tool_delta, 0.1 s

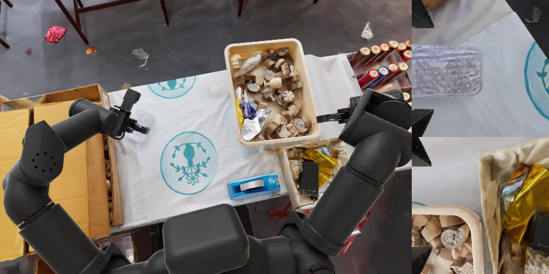R 489 991 345, -19 96 21, -98 -17 -11, 108. L -300 1039 343, 3 96 27, 91 8 -40, 108. Camera 1119, 0 96 27, 100 0 0

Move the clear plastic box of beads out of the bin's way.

R500500500500500500499 L500503515499500500500
